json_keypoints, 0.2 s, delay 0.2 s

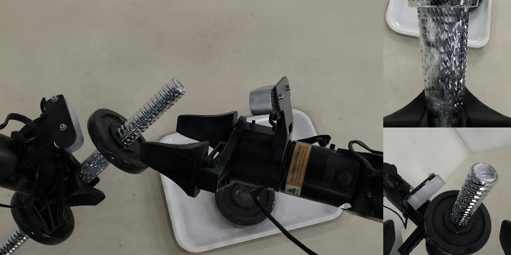R 264 18 224, 39 91 -14, 65 -38 -65, 100. L 256 130 112, 2 -59 -81, -94 -29 19, 21. Camera 9 15 707, 48 -4 -87, -7 -100 0
{"right": {"points": [217.0, -91.0, 240.2, 225.0, 41.0, 262.5, 303.4, -4.8, 184.6]}, "left": {"points": [253.0, 200.7, 208.5, 236.5, 123.9, 115.5, 274.6, 135.8, 107.9]}}

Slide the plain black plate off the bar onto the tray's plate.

{"right": {"points": [216.6, -89.3, 243.6, 222.3, 42.4, 268.1, 302.0, -0.8, 190.1]}, "left": {"points": [258.8, 197.9, 237.2, 258.4, 117.2, 147.9, 277.4, 122.8, 145.0]}}
